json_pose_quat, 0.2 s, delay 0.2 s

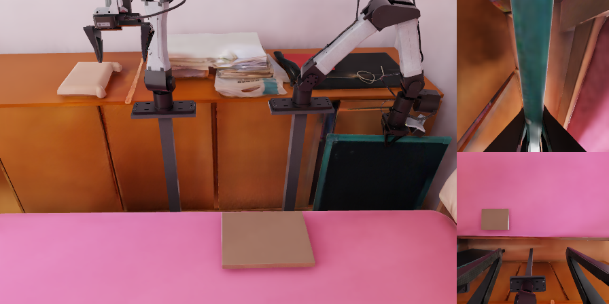R 274 -273 504, 46 1 -89, -1 -100 -1, 98. L 44 543 70, -6 -6 -100, 99 -10 -5, 13. Camera 1131 -75 855, -80 4 -59, 5 100 0
{"right": {"position": [0.274, -0.273, 0.504], "rotation": [0.005, -0.971, 0.007, -0.238], "gripper": 0.098}, "left": {"position": [0.044, 0.543, 0.070], "rotation": [0.002, 0.739, 0.672, -0.039], "gripper": 0.013}}

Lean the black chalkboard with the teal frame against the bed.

{"left": {"position": [0.113, 0.539, 0.096], "rotation": [0.004, 0.726, 0.688, -0.003], "gripper": 0.000}}
